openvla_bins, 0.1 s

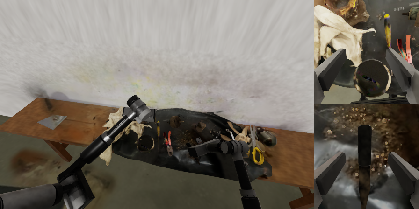R 227 262 814, -16 31 94, 95 -22 24, 50. L -80 96 785, 3 37 93, 100 7 -6, 48. Base. Camera 804, 0 -73 -68

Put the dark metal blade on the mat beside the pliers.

127 130 131 127 128 128 128 128 128 128 128 128 128 146 128 128 128
